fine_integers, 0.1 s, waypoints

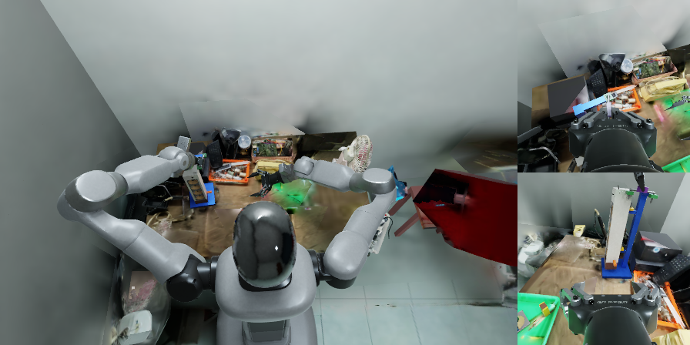R 481 44 184, 2 87 -50, 99 3 10, 92. L 553 242 338, 53 -17 -83, -32 -95 0, 9. Camera -193 9 1502, 49 -1 -87, -6 -100 -2
48095,4396,18351,-15304,-16754,-9919,9213,55318,24191,33850,28835,-4714,8789,868

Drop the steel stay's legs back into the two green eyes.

48057,4455,18410,-15269,-16719,-9879,9232,55320,24195,33779,28741,-4699,8824,2968
